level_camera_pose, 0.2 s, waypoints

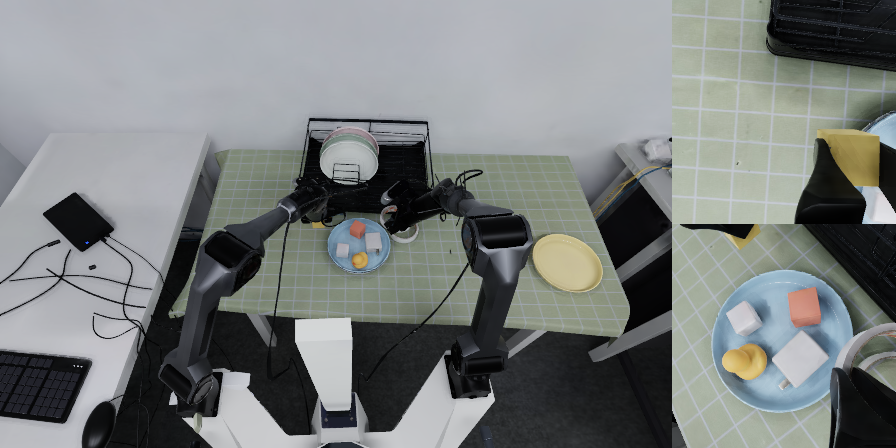R 126 876 579, -52 83 19, 62 22 75, 9. L -77 882 607, 0 94 34, 100 -1 2, 31. Camera 978, -2 83 55, 100 3 0
R531719395448583519562522575009 L481721402500594534600499502031

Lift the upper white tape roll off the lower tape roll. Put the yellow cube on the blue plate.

R530718395447583518564525573000 L490720398502593536600499496000
